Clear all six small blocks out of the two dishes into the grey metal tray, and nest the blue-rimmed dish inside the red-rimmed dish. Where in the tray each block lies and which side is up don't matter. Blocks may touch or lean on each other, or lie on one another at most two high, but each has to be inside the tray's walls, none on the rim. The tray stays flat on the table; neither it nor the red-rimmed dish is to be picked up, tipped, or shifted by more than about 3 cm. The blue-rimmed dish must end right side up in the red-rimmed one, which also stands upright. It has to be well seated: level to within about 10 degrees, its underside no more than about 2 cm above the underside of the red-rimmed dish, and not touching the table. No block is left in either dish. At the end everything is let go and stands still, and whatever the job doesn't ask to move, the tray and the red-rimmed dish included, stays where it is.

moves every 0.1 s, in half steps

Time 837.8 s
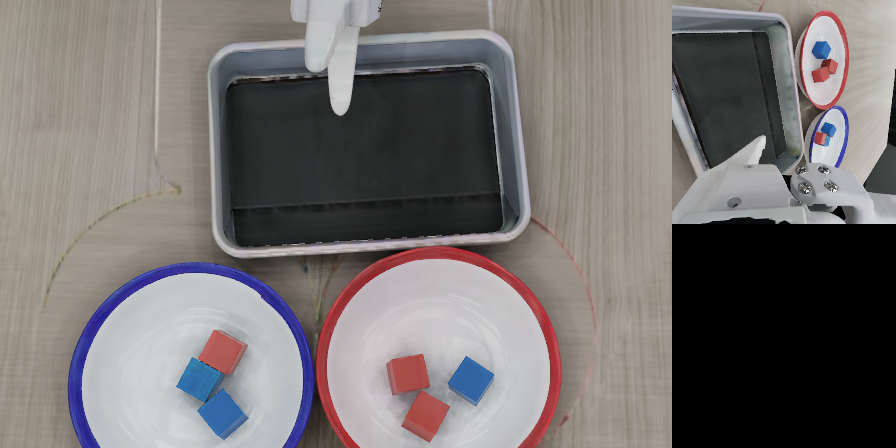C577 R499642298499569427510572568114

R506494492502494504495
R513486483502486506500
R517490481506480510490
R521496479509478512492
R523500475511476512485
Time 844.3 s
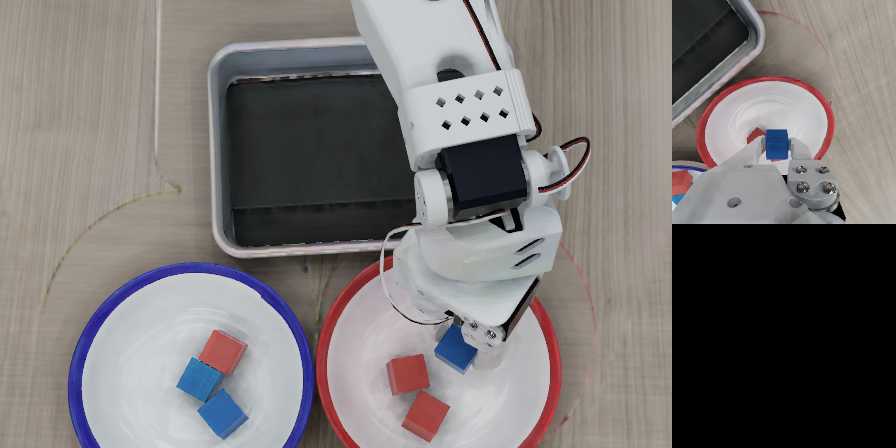C577 R517645265504596471418520554018

hold
hold
hold
hold
hold
R503490516498490502490
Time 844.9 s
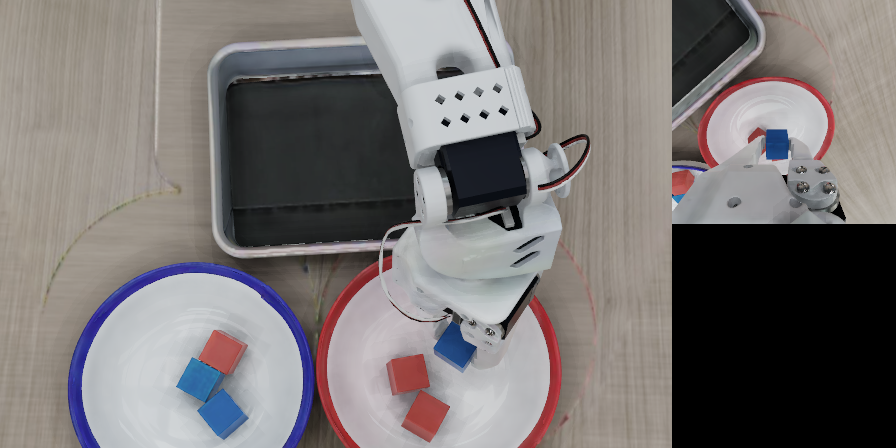C577 R517644266504596473418519554018

R505480532496482502490
R506478540494476504490
R502480546494474504490
R504490550494470504490
R504496552494466506490
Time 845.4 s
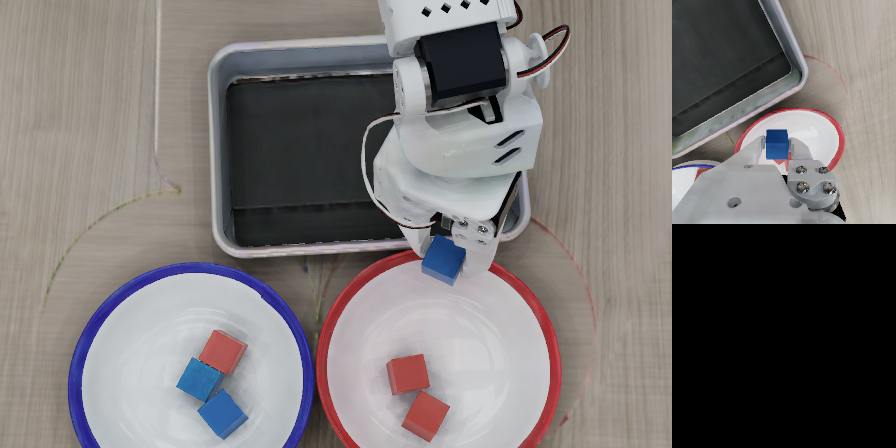C577 R515641279505596473409515538018

R504510552494464506490
R504522548494466506490
R505514528496478504490
R507520514498484502490
R507530512498482504490
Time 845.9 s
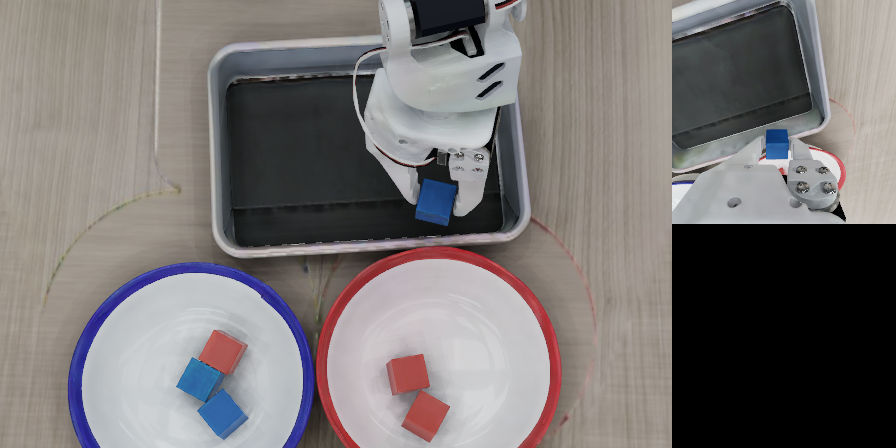C577 R515646287506596473403512521018

R505532516500482504490
R505528512500486504490
R506516508500490502490
R506514504498492502490
R506516500498492500490
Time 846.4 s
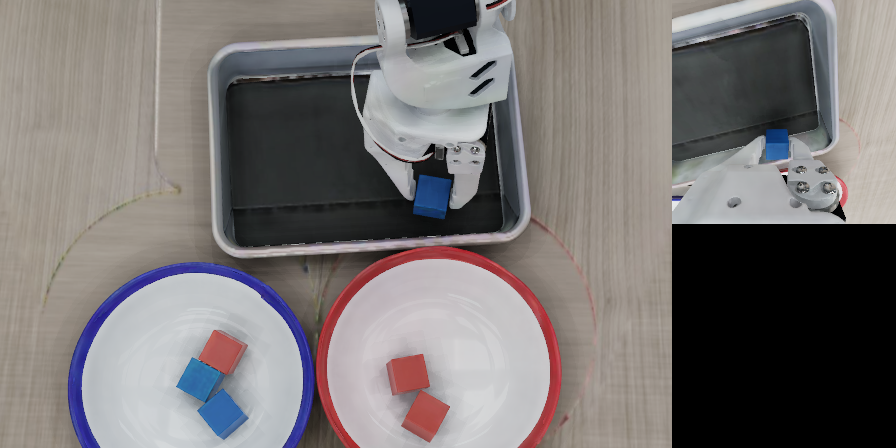C577 R515651289506596472402511515018

R506516502498492502490
R506518502500492502490
R506518504500492502490
R504518504500492502490
R504512504500494502514
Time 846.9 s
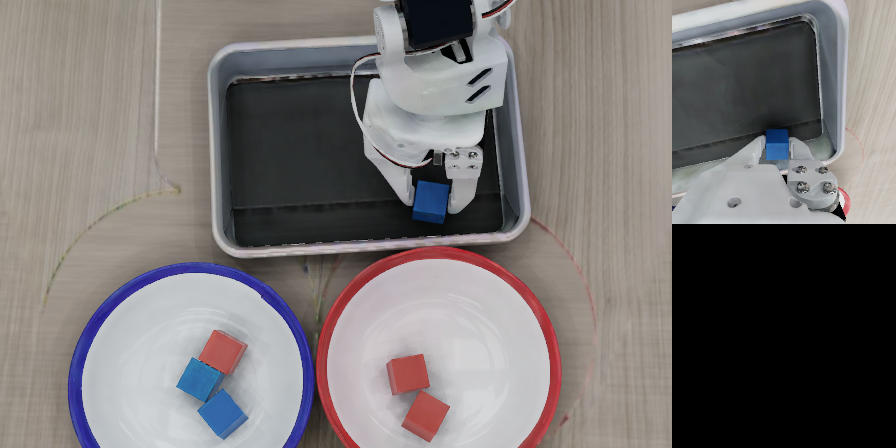C577 R515654289506596471401511513019

R506508502500494502513
R506506500500494500511
R506504500
R506502500
R506502500
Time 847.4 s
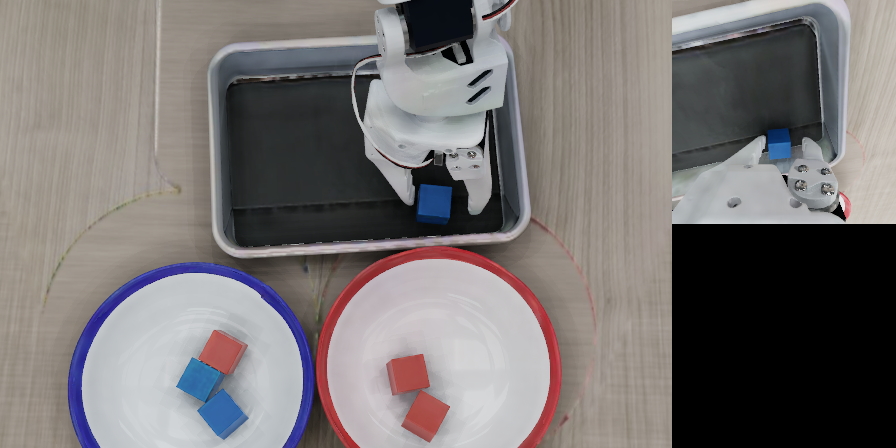C577 R515655290506596472401510513030

R504502500
hold
hold
hold
R494472496498502500500
R486446495496504500500
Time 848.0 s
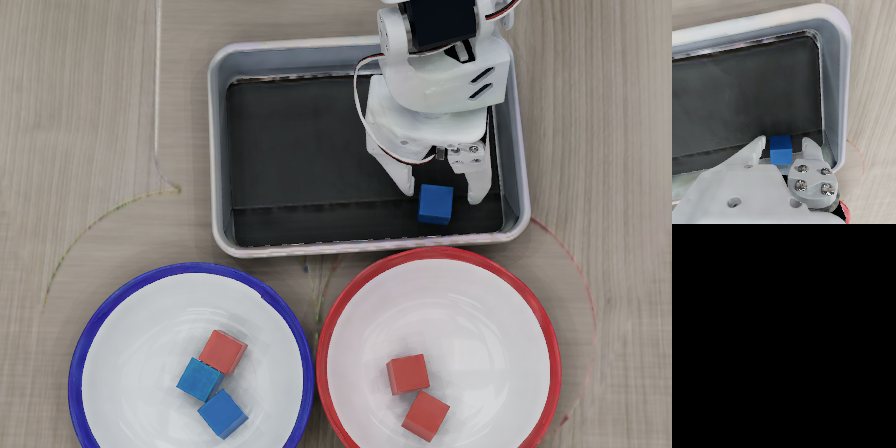C577 R515653291506597475401508511030

R483444475496500502500
R482456459496494506500
R482474453498488508500
R484486451500484510500
R486490451502484510500
